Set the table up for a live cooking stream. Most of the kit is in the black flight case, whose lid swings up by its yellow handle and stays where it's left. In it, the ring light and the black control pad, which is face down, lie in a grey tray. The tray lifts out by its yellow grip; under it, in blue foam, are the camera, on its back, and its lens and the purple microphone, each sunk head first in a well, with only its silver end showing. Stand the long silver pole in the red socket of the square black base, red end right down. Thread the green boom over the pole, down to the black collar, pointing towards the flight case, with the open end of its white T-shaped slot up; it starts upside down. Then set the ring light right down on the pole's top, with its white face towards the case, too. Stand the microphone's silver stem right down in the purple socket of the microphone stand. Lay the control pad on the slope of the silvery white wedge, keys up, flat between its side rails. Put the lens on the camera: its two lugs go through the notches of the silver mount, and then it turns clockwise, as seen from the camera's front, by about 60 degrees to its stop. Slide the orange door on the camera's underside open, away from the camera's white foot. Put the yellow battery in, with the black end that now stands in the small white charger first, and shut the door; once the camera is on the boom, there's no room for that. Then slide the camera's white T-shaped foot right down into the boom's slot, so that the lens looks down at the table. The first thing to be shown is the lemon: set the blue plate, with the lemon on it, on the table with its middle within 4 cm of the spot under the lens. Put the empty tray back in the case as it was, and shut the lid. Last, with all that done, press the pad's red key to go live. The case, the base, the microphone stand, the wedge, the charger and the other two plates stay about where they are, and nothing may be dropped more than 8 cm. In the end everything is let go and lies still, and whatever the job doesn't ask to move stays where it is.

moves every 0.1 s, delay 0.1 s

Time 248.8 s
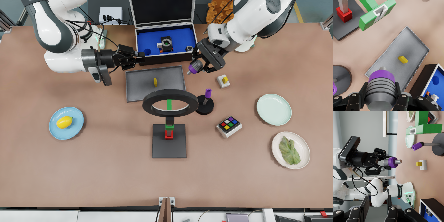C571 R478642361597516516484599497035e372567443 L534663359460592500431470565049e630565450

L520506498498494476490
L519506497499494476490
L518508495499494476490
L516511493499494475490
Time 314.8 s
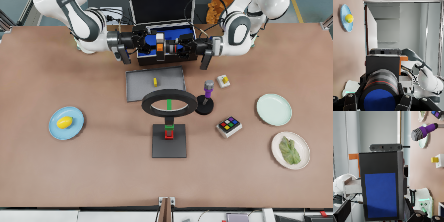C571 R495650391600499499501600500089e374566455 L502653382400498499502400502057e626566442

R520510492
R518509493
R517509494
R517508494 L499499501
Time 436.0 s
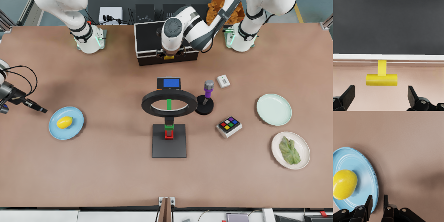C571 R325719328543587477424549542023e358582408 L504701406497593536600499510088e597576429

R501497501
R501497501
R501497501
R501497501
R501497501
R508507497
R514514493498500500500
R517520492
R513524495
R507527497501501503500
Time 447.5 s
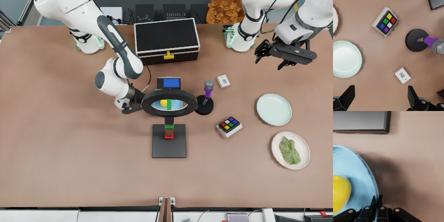C571 R477725341548587504413548489007e403588412 L604647349498600498406499535088e629566468

R510518491 L502495497503497498500
R510515491 L502495497502497498500
R510512491 L502495496502498498500
R510509491 L501497497
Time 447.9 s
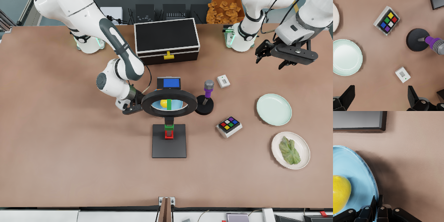C571 R476727341547588504413548489007e404590411 L605646349500600499406500533088e629566467

R510507491
R510507491
R508507492
R505506494 L499500502
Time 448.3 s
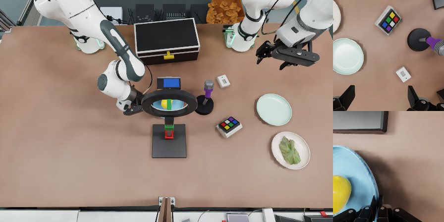C571 R478728340549587504413549490007e404591410 L605646348500600501405500533088e629566465

R503504497 L499500502
L499500502
R501498501
R500497502
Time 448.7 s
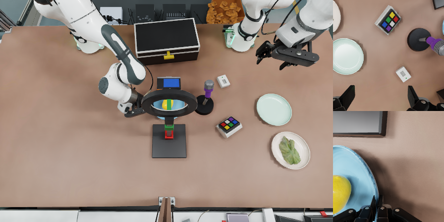C571 R479730338549587504414550490007e404593408 L605646348500600501406500533088e629566465

R499497502
R498497502
R498497502
R498497502
R498497502
R498497502
R498498503
R498499503
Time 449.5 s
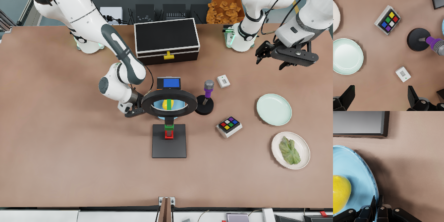C571 R480729338550587504414550490007e404593408 L604646348500600501406500533088e629566465

R498500503
R498500503
R498500503
R498500502
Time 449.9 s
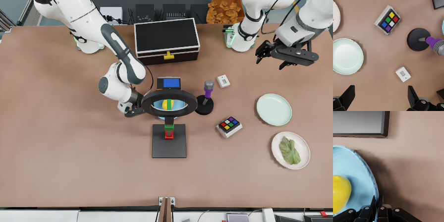C571 R479729338550587504414550490007e404593408 L604645348500600501406500533088e629566466

hold
hold
hold
hold
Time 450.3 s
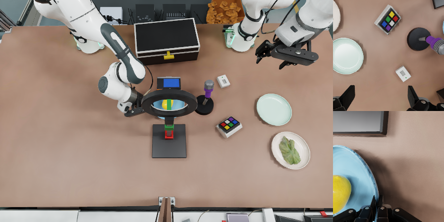C571 R479729339549587504414549490007e404592409 L605646349500600501406500533088e629566466

R500503500
R500505500
R500508500
R501509500
R501509499
R502508498
R502507498
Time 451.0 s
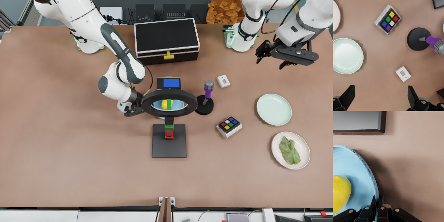C571 R478730339549587505414549491007e404592409 L605646349500600501406500533088e629566466

R502507497
R502507497
R502507497
R502507497
R503505497
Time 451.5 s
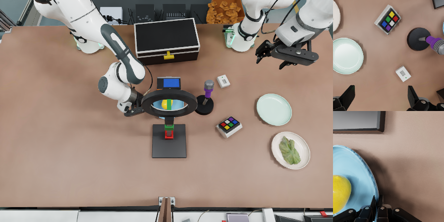C571 R478731340549587505414549490007e404593408 L605646349500600501406500533088e629566466

R503503496
R504501495
R504501496
R503501497
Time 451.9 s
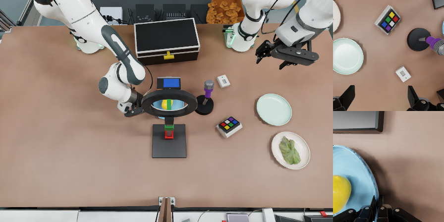C571 R478731339549587505414549490007e404593408 L605646349500600500406500533088e629566466

R502501499
hold
hold
hold
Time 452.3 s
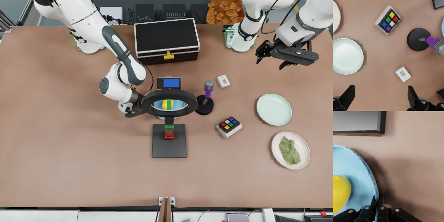C571 R479731339549587504414550490007e405594408 L605646349500600500406500533088e629566466

hold
R499501501500500500518
R499501501500500500518
R499501501500500500518
R499500500500500500507
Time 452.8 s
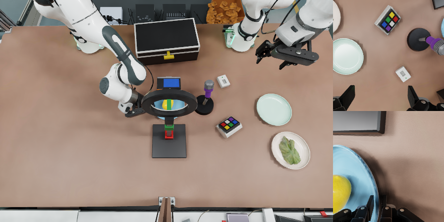C571 R480732339550587504414550490025e405594408 L605646349500600500406500533088e629566466

R497500500
R497500500
R497500500
R497500500
R497500500
R498500500
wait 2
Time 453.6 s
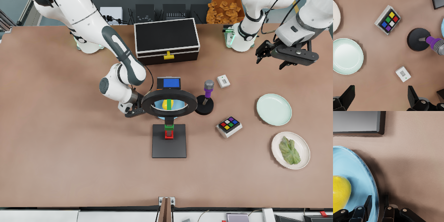C571 R479732338550587504414550491025e405594407 L605646349500600500406500533088e629566466

R499500502
R499500502
R499500502
R499500502
R499500502
R499500502
R499500502
hold
R499500502
R499500502
R499500502
hold
R498497502 L496513493497495500488
R496494502 L492526487495490500488
R494491501 L488537484494487499488
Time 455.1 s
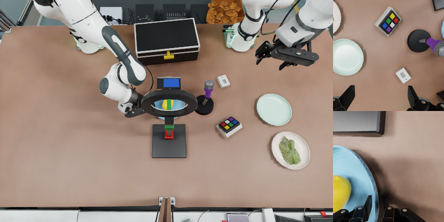C571 R479732339550587504414550490025e405594408 L604647347500600498405500531082e629566466

R495491500 L490531489496490499500
R495487498 L489532489495489499487
R495484496 L490532486494487499487
R495481496 L489536483493485498488
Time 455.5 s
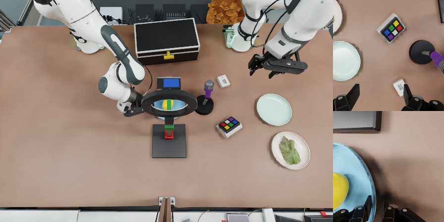C571 R477731340549587504413549491025e404593408 L600657343500600493402502520070e628566463

R496482496 L493527488495488498500
R492474496500499499508 L493529487495488499487
R487466496500499499508 L494531484494486499487
R482458497501499499507 L493537481493484499487
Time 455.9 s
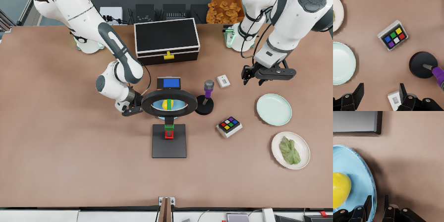C571 R475728339549587503413549490029e402590410 L596667338503599486400504508057e627565458

R485464498 L496529486495488499500
R484461500502500500507 L495531486496488499488
R484461500502500500507 L495532483495486499488
R482458500502501500507 L493536480493484499488
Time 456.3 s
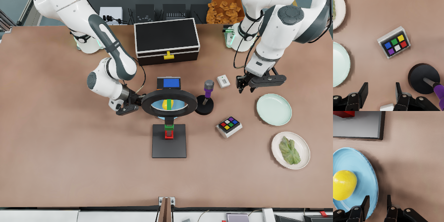C571 R470719338550587503414550489040e397585414 L593678333506598480400505493039e625566451

R487465500 L495528485495488499500
R492475501 L494531484495487500487
R497484502 L495532482494486500487
R500491501 L493536478493484500487
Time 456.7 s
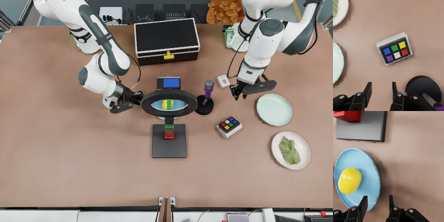C571 R466712338550586502414550489040e394581417 L590687330510596475402505482032e623566443

R501493500 L494528483496488501500
R502492498 L492530481496487501487
R502492497 L493530476494486500488
R503492496 L492531474493484500488
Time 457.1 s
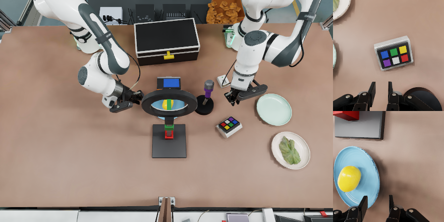C571 R466711339549587504414550490040e394580418 L588698326515594470405505468013e623569432

R503494496 L491526478495487501500
R503497497 L491524479496489501487
R502500498 L493520479496490501487
R502502499 L496516480496490500487
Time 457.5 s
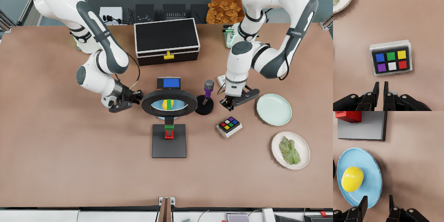C571 R466709338550586504414550491040e393580418 L584707322518593467409503458001e622573422

R501502499 L497514482496491500500
R501503499 L498511484496492500500
R501503499 L500508486497493499500
R501503499 L501506487497494499500
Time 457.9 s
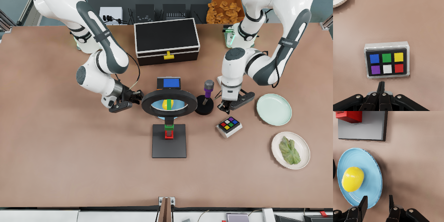C571 R466709338550586504414550491040e393580418 L582712320519592466412501453000e620576416

R501503499 L502504487497494499500
R501502499 L502504487497494499500
R501502499 L503504487498494499500
R501502499 L503502489498494499500
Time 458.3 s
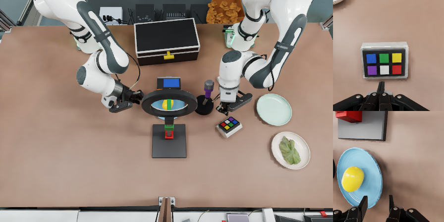C571 R466709338550587504414550490040e393580418 L581714318520591465413499450000e619577414

L504500490499495498500
L505498491499496498500
L506497491499497498500
L507496492499497498500
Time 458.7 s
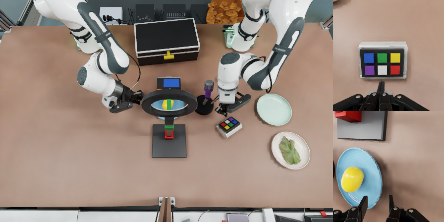C571 R467710338550587504414550490040e394580418 L581716318520591465414499449000e619578412

L507496492499497498500
L506497494499497498500
L503498496
L501500498
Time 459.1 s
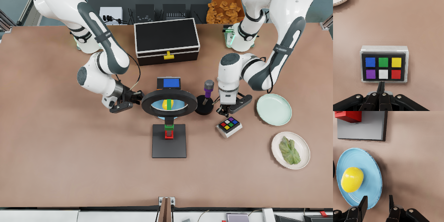C571 R467710338550587504414550490040e394580418 L582715316522591464415500447000e619578412

hold
hold
hold
hold
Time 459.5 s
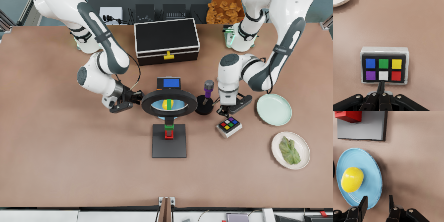C571 R467710338550587504414550490040e394580418 L582715316523591464416500446000e619579412

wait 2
L497505494498500499500
L495510490497500499500
L493515487496500498500
L494514489
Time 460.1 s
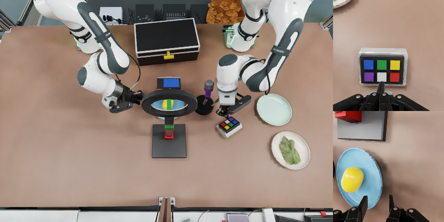C571 R467710338550587504414550490040e394580418 L582716314524589462415500447000e618579410

L494514490
L495511490499500499500
L497508490498501499500
L497507491
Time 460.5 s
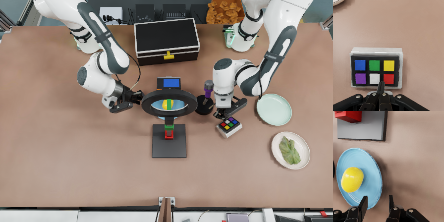C571 R467710338550587504414550490040e394580418 L579720311525588460415500447000e616583406

L497507492498500499500
L497508492
L497508493498500499500
L498506495
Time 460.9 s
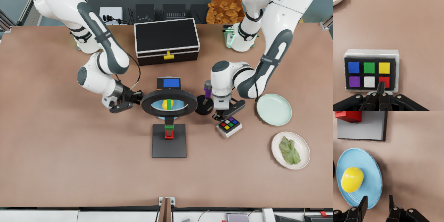C571 R467710338550587504414550490040e394580418 L579721309526587458415500447000e615584405

L499504497
L501502498
L501501499
hold
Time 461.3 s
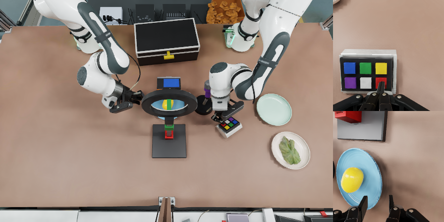C571 R467710338550587504414550490040e394580418 L578722308526587457415500447000e614585404

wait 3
L500502500
L501504499
L502505498
L501506497
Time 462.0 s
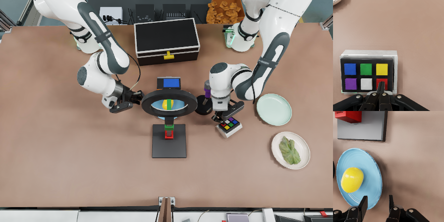C571 R467710338550587504414550490040e394580418 L579723308527586457415500447000e614586403

L500507496
L499507496
L499505496
L498504497
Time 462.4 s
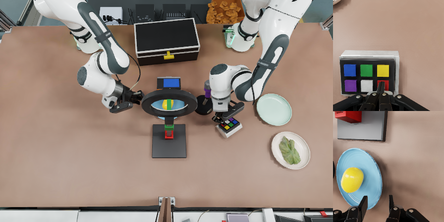C571 R467710338550587504414550490040e394580418 L579724308527586457415500447000e613586403

L498504497
L499504498
L499504498
L499504498
L499504498
L499504498
L500504499
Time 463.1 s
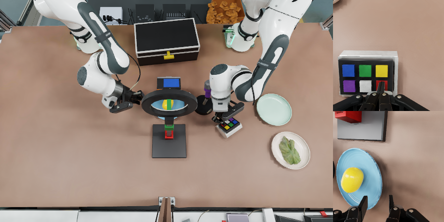C571 R467710338550587504414550490040e394580418 L579724307526586457415500447000e613586402

L500504499
L500504499
L500504499
L500504499
L497493504
L493481510
L492470513501500500514
L491460517501500500512
L494453519501500499531
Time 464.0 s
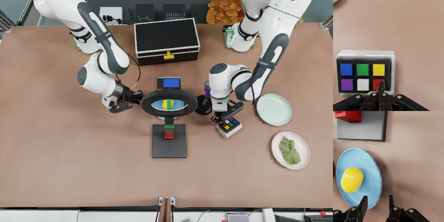C571 R467710338550587504414550490040e394580418 L576721307525587456415498447012e613585404

L499449522502500498519
L503449525502500497538
L505450527502500497525
L505452528503500497538
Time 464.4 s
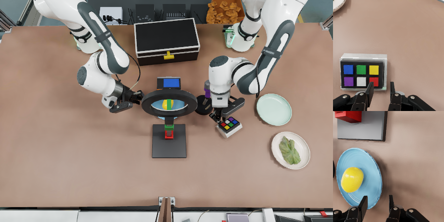C571 R467710338550587504414550490040e393580418 L573711307524586455415496447037e614581410

L505453529503500497526
L505454528503500497538
L505454528503500497528
L507466526503500497519
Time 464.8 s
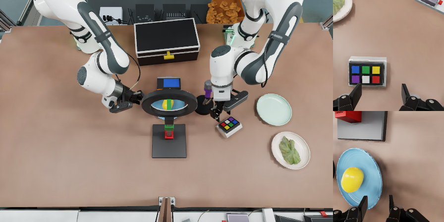C571 R467710338550587504414550491040e393580418 L572697310524586455415496447079e616576418

L508478524503501497509
L509488523504501497500
L508495521504500497500
L507495520504500497500
